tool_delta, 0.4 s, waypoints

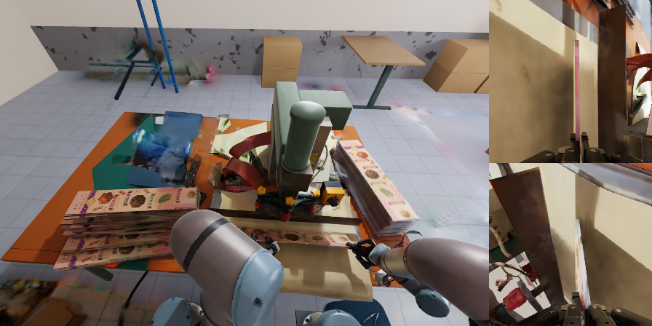R 444 877 347, -74 39 55, -8 76 -65, 5. L 34 877 378, 0 63 78, 5 -78 63, 5. Camera 954, 0 72 69, 100 0 0

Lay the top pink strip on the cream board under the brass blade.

R515496527501500499497 L509506528498500500497
